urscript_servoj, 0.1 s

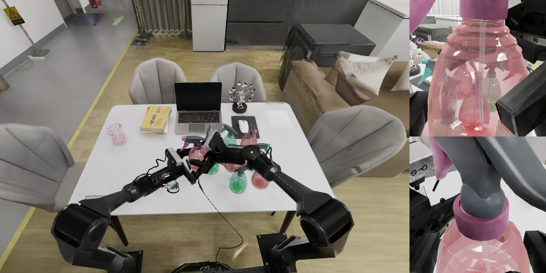R joints 26 84 -63 75 31 -85, 318 5 270, 41 82 -40, 90 -45 0, 70. L joints -27 94 -43 48 -50 -37, 313 5 238, 51 -86 -4, -86 -51 2, 82. Camera -115 0 864, 66 -3 -75, -5 -100 0
servoj([0.4462, 1.4653, -1.0951, 1.3122, 0.5485, -1.4793]) # right
rq_move(57) # right
servoj([-0.4768, 1.6337, -0.7479, 0.8308, -0.8701, -0.6518]) # left
rq_move(23) # left

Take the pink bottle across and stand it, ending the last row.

servoj([0.4446, 1.4558, -1.0968, 1.3052, 0.5484, -1.4753]) # right
rq_move(120) # right
servoj([-0.4759, 1.6330, -0.7487, 0.8308, -0.8677, -0.6514]) # left
rq_move(71) # left
